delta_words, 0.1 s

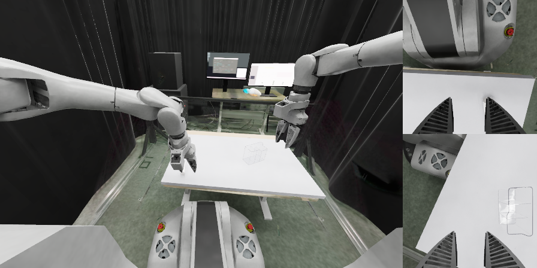R 395 367 554, 0 100 0, -33 1 94, 46. L -62 479 486, 9 96 25, -99 7 8, 54. Base. Camera 570, 0 50 87, 100 0 0

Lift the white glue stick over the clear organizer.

R right 0 tipaway 0 L tipaway 0 open 1 B510502503
